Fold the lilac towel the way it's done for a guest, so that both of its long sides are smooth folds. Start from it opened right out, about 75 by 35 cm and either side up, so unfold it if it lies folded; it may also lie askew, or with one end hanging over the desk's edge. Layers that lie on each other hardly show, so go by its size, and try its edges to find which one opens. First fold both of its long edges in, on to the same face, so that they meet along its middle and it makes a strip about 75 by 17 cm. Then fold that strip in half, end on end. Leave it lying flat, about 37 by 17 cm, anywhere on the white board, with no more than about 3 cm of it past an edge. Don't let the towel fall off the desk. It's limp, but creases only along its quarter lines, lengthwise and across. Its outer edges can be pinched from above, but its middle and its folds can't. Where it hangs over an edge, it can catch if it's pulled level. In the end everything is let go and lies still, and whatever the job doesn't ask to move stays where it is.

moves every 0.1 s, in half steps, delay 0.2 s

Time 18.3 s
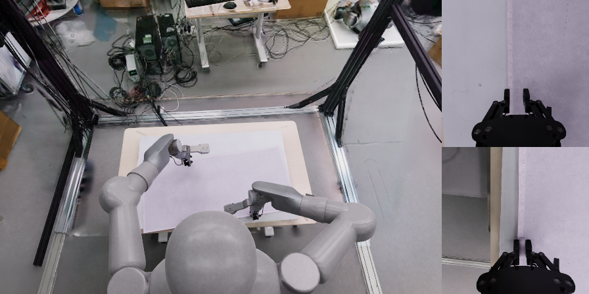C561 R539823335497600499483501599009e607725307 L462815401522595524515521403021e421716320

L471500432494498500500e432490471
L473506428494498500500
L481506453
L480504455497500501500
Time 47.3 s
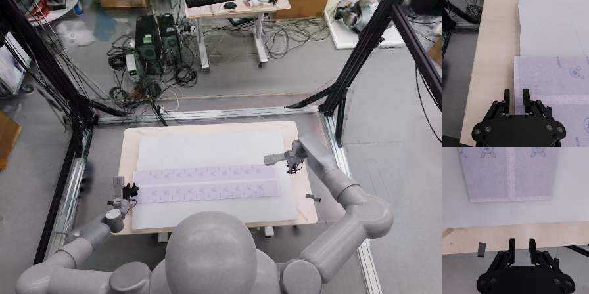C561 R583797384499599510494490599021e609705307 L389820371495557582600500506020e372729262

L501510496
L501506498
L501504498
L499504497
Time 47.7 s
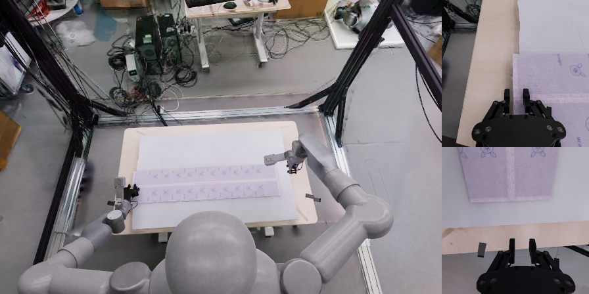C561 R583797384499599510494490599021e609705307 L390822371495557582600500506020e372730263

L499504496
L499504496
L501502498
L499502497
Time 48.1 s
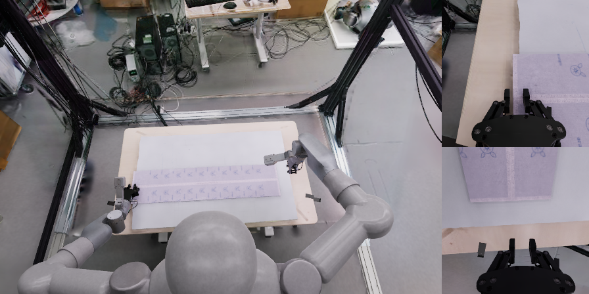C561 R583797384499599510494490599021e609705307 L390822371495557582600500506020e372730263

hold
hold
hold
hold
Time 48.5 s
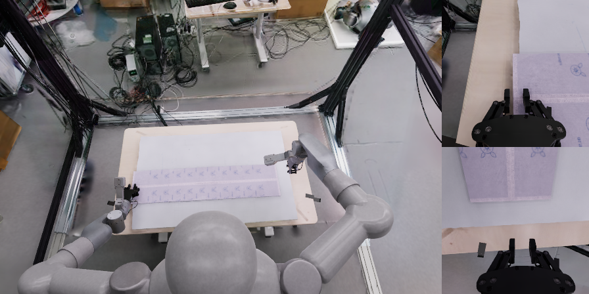C561 R583797384499599510494490599021e609705307 L390822371495557582600500506020e372730263

L500500500500500500479
L500500500500500500479
L498500499500500500488
L500500500500500500492
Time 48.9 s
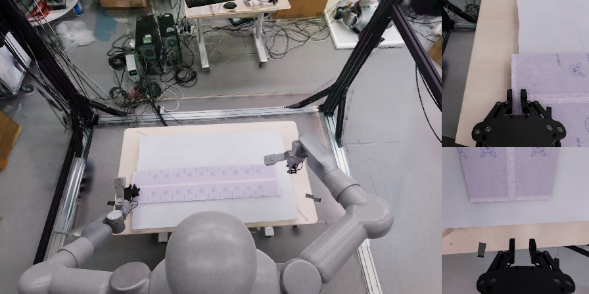C561 R583797384499599510494490599021e609705307 L390822370495557582600500506009e372730263

L500500500500500500492
L500500500500500500492
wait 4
L496462501499500497492
L492424499499500496492
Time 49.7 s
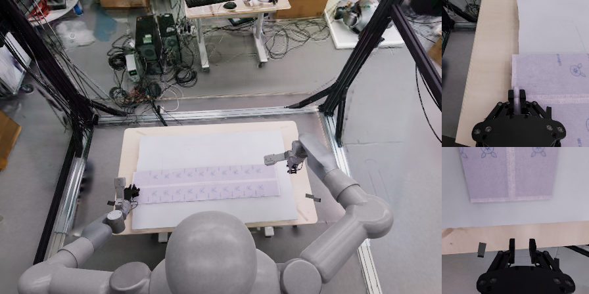C561 R583797384499599510494490599021e609705307 L390822370495557582600500506009e371728261

L477390504504498495492
L466380507505498493492
L454378504503500492492
L447378504504500495492
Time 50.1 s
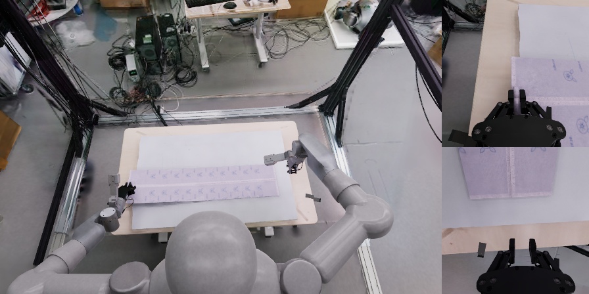C561 R583797384499599510494490599021e609705307 L387806369498558581600495506009e370721255

L445378504504498495492
L447380504505498493492
L452378504505498493492
L456376503505498493492
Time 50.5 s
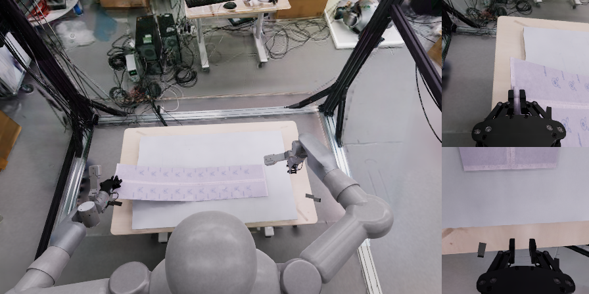C561 R583797384499599510494490599021e609705307 L378784369501558581599490506009e369712244

L477372504505500491492
L494372506505500491492
L529382508503500491492
L560390509503500491492e502490494
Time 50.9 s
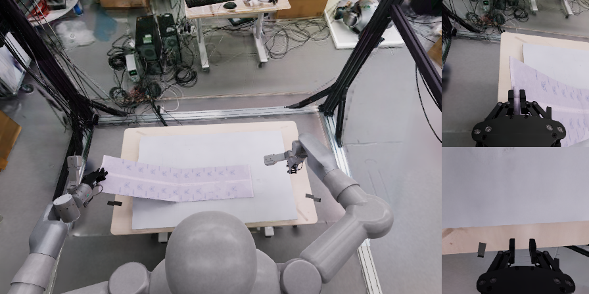C561 R583797384499599510494490599021e609705307 L373762368505558581598483506009e370708238

L588406511505502491492e501492504
L593426506503502492492
L590448505501502492492
L580452508503502492492
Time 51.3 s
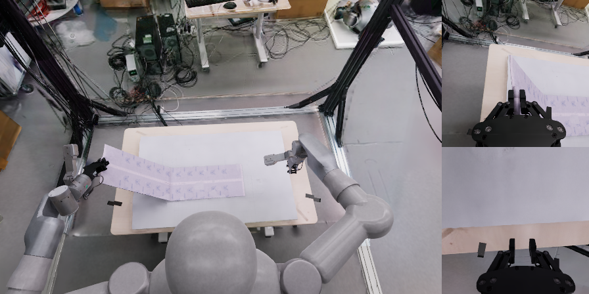C561 R583797384499599510494490599021e609705307 L384745370507556582597477508009e370707237

L574458508502502494492
L551470506
L554474505504504495492
L562474505502502494492
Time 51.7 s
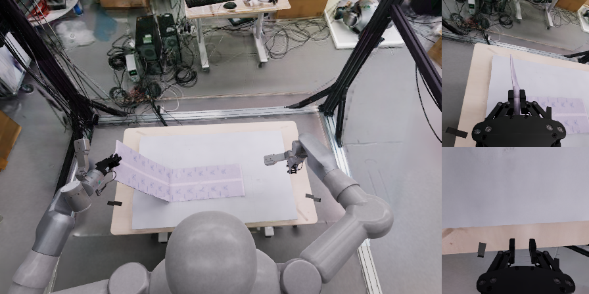C561 R583797384499599510494490599021e609705307 L400737371510556582596472507009e369709242

L578468507503502492492
L556474505504502495492
L556478505503502497492
L564480506502500494492
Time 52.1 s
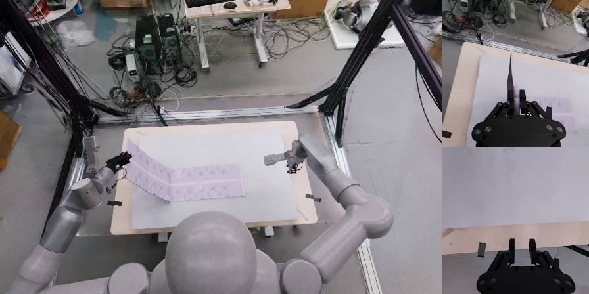C561 R583797384499599510494490599021e609705307 L410734371512556582595469507009e369712247

L585476507503504492492
L556482505504502495492
L558486504504502495492
L566488505
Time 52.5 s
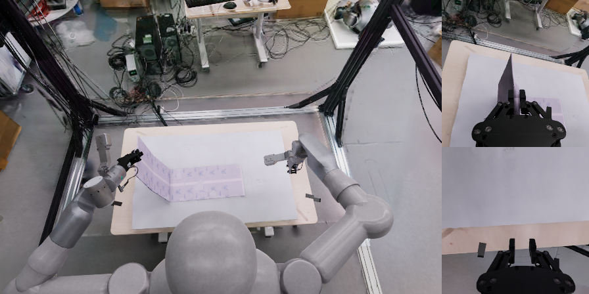C561 R583797384499599510494490599021e609705307 L422731372514555582594466507009e369715255

L585486505502504494492
L561488503502504494492
L556494503e513526552
L566498505501500496492e521532565
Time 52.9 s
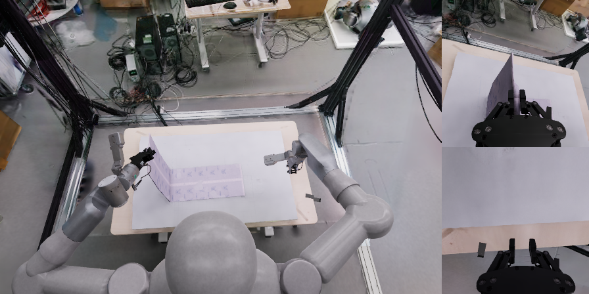C561 R583797384499599510494490599021e609705307 L433729373515554583593463507009e370718265

L588502504502504494492
L559500502
L557502502501502496492
L564506504502500494492
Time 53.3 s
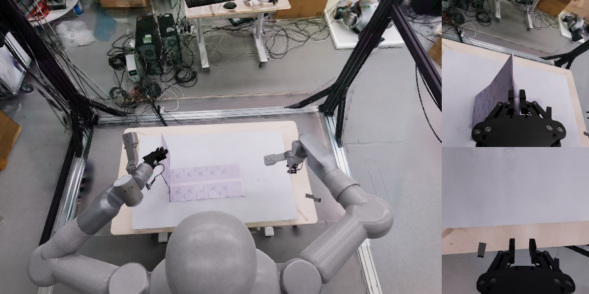C561 R583797384499599510494490599021e609705307 L445730374517553583592462506009e374723277

L585510501500502494492
L558504500
L559506502501504496492
L562512505e529498544
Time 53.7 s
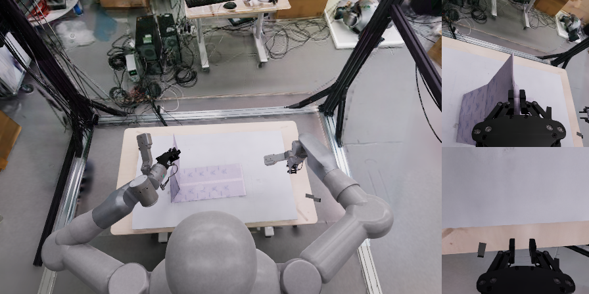C561 R583797384499599510494490599021e609705307 L457732374517553583591459507009e380726287

L578520503500502494492e537496552
L551510501
L551514501
L558522504501500496492
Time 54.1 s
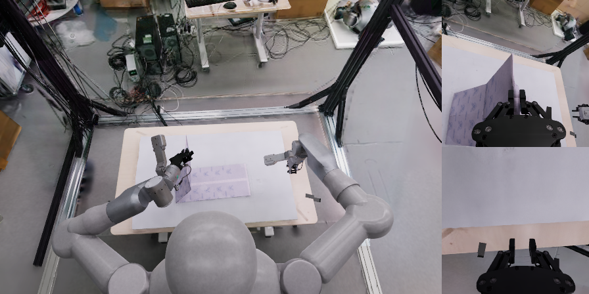C561 R583797384499599510494490599021e609705307 L469736375519552583590457506009e386727295

L576530502e543494545
L551522501e525480530
L548518503501502498492
L556524505502500494492
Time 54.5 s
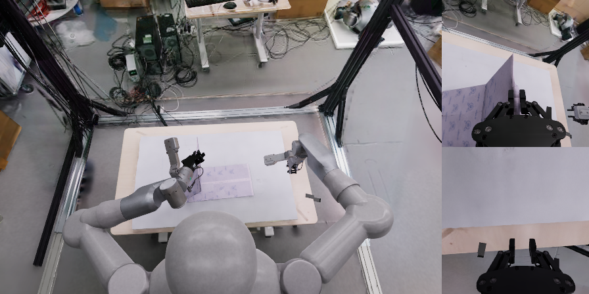C561 R583797384499599510494490599021e609705307 L481741376520552583589456506009e393728303

L568538501
L548528498e529486525
L545530499499500497492e527482525
L549530505503500497492
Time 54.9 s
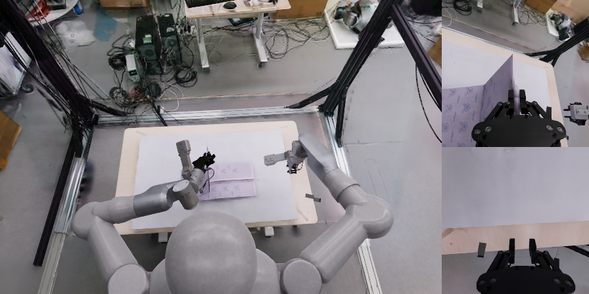C561 R583797384499599510494490599021e609705307 L491748376522552583588453506009e400729308

L563544502
L543532499
L540534500499500496492e530496517
L545542504e536498519
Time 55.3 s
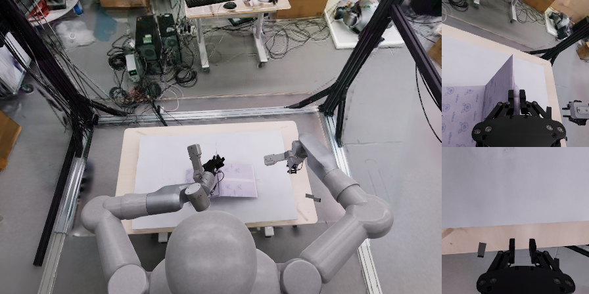C561 R583797384499599510494490599021e609705307 L499754377522551583588453505009e406729312

L552550502
L538532501501502498492
L534540500
L539548504501500496492
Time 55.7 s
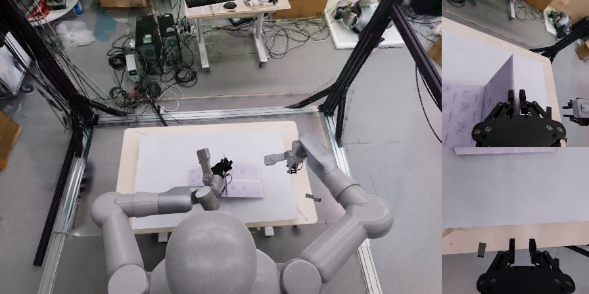C561 R583797384499599510494490599021e609705307 L508763377523550583587451505009e414731316

L548560498499500496492e543518509
L533540497e529504508
L530540500
L533550503501500496492
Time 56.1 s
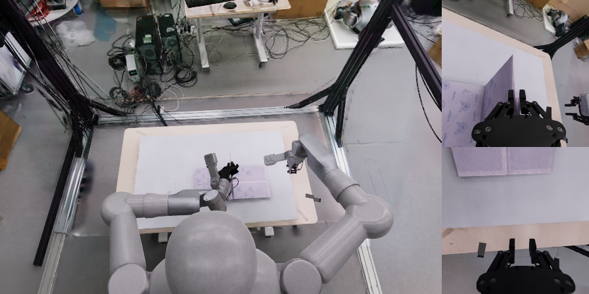C561 R583797384499599510494490599021e609705307 L514774378524550583586450506009e421735317

L539566499
L519564494
L508584490490498503492
L502606490490496505492
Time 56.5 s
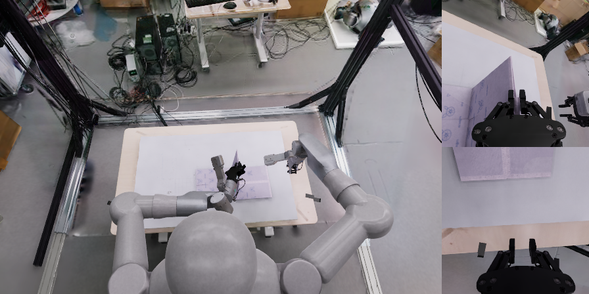C561 R583797384499599510494490599021e609705307 L523776380528543586583444501009e427739317

L502630490488496509492
L487630489486494510492
L476652491486494510493
L463648491487494512493
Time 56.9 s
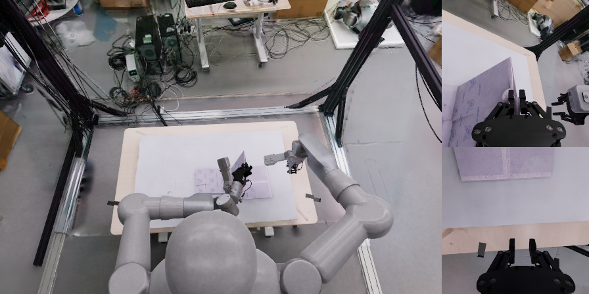C561 R583797384499599510494490599021e609705307 L531778380531541586581441499008e432742317

L450642490487494512493
L439636493487492512493
L440644495487492512492
L423654495478484520495e489546472
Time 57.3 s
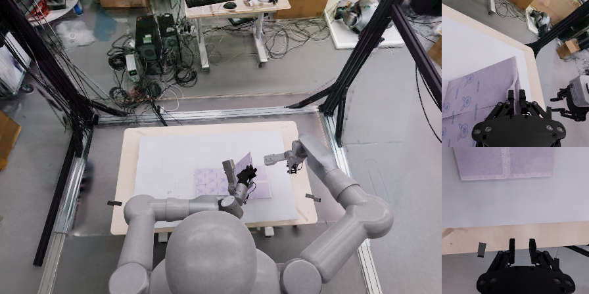C561 R583797384499599510494490599021e609705307 L536782379535537586579439494006e436745316

L425630494478484520495e487536476
L500500500500500500500
L500500500
L492512499
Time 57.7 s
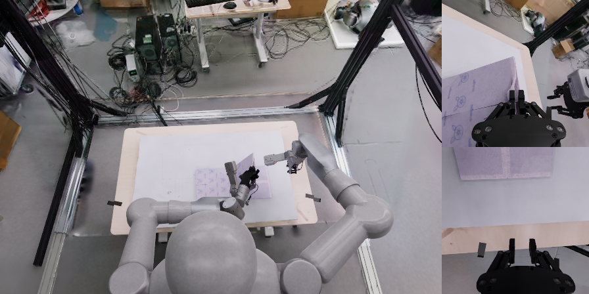C561 R583797384499599510494490599021e609705307 L538783379535538585579439495006e437747315

L489516500495496502495
L489516500495496502495
L489516500497498503495
L489516500
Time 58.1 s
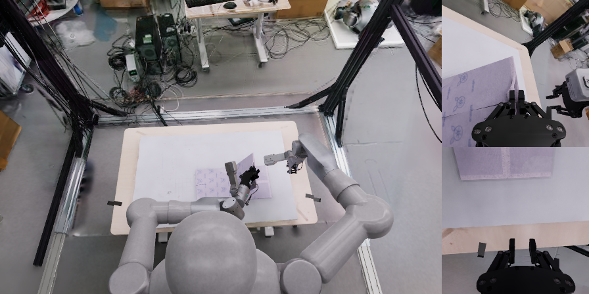C561 R583797384499599510494490599021e609705307 L539783379536537585579439494006e437747314

L489516502
R523494500 L495520502497496497495
R548490503 L503524503497496490496
R564488504 L510530502497496486496
R565488502 L512532502497498486496
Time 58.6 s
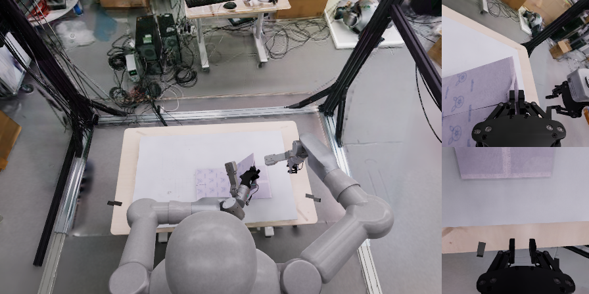C561 R585797384499599510493490599021e610704306 L540783379537536586577437493005e438748314

R565486502 L515538501496498488496
R565486502 L525530503500498487500
R542492502 L519534501500498494500e522532476
R517498500 L504540499497498501500e513530477
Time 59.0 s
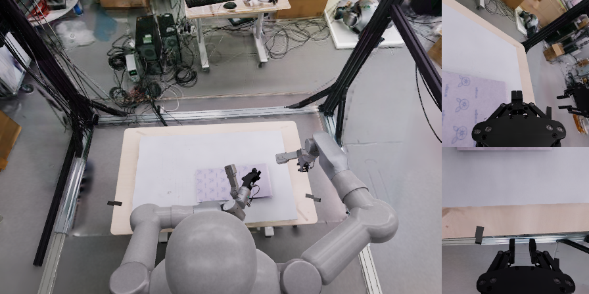C561 R597794385499599510493490599021e612704304 L543790379539534585571430495000e440754310

R505500498 L496544499498500506500
R503502497e497484503 L494542498500500506500
R503502497e495482502 L490542498499500508500
R504496501 L488542498498500510500
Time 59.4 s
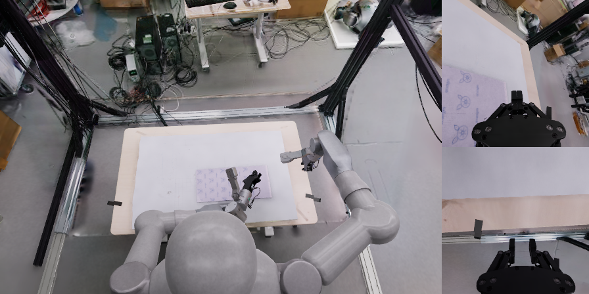C561 R600794385499599510494490599021e612704303 L543798380538535586572431496000e442759307

L485538499500502513500
L484538498500502513500e498514489
R501504496 L479536499499500515500e496514488
L475538499496498516500
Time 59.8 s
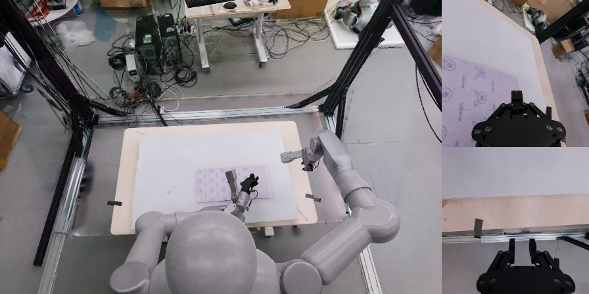C561 R601793385500599510494490599021e612702303 L540807379536538585578437495000e443760305

L485520501498500510500
L487516502501500509500
L485514501500500511500
L487514502500500511500
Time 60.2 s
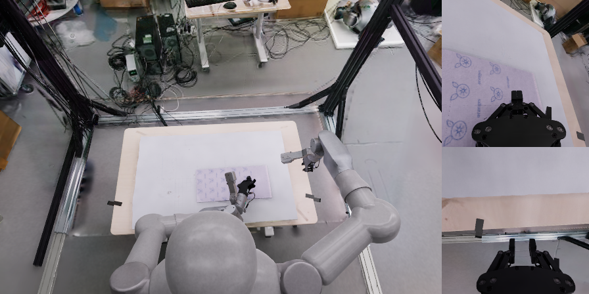C561 R601794384499599510494490599021e612702303 L537813378532542585583444497000e442761304

L490506503502500507500
L490508503500500506500
L491508501500500506500e498508493
L489508502502500507500e498508493
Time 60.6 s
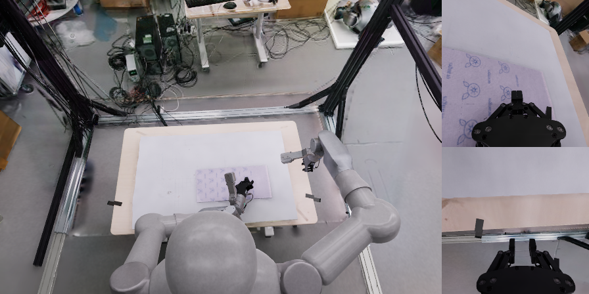C561 R601794384499599510494490599021e612702303 L534815378530544585586448497000e442761304

L487512500499500508500
L493506502
L497500503
L499498504
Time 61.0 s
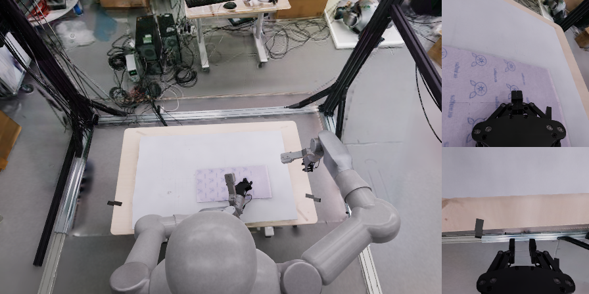C561 R601794384499599510494490599021e612702303 L533817378528546585588453497000e442762304

L499498504
L499496504
L499496502
hold
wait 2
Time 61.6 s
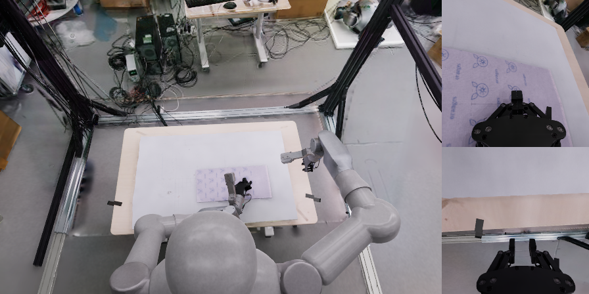C561 R601794384499599510494490599021e612702303 L532817378527546585588453497000e440761304

L494480500500500500532
L485460499500500500532
L472436501501500498526
L461424501501500498508
L444420501
L433422497e422482497
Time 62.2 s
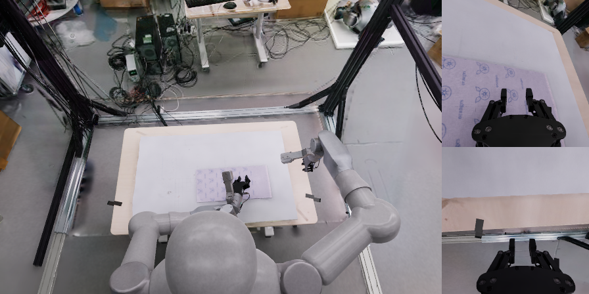C561 R601794384499599510494490599021e612702303 L527807378527546585588453497031e433758306

L423428495e417486487
L419434494
L417436493
L418434496
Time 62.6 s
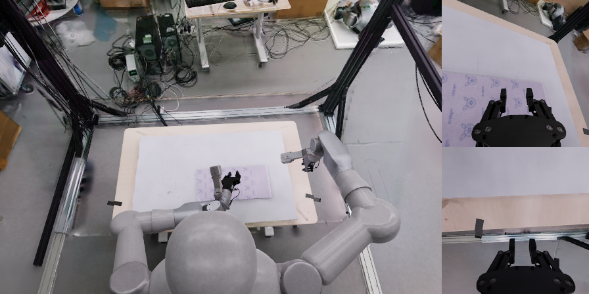C561 R601794384499599510494490599021e612702303 L513792376528546584588453496031e418753306

L429442496
L437450496
L464472500e470494483
L487490502e491506490
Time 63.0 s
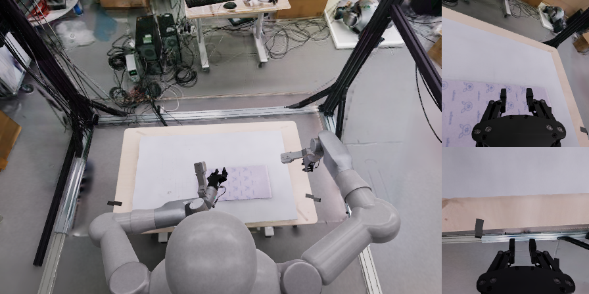C561 R601794384499599510494490599021e612702303 L500782375528546584588453497031e406748303

hold
hold
hold
hold
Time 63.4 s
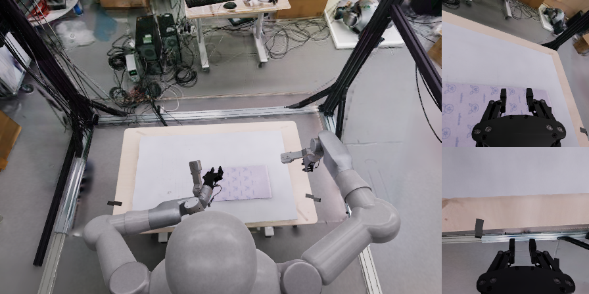C561 R601794384499599510494490599021e612702303 L497780375527545585588453497031e402747301

hold
hold
hold
hold
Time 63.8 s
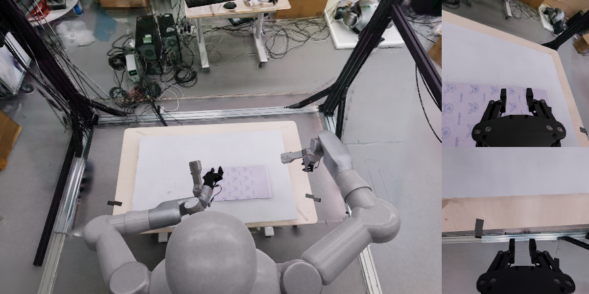C561 R601794384499599510494490599021e612702303 L497780375527546585588453497031e402747301

hold
hold
hold
hold
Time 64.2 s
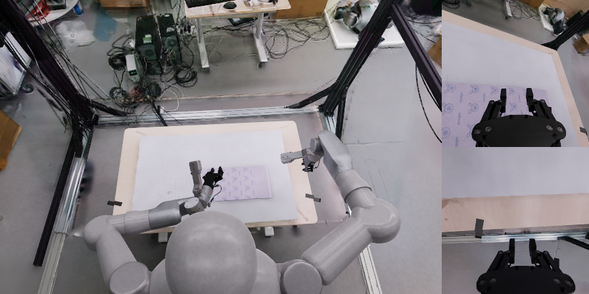C561 R601794384499599510494490599021e612702303 L497780375527546585588453497031e402747301

hold
hold
hold
hold
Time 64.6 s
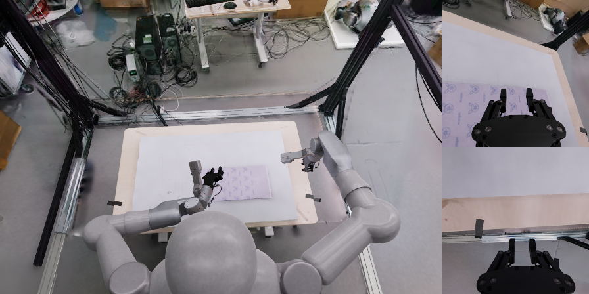C561 R601794384499599510494490599021e612702303 L497780375527546585588453497031e402747301

done
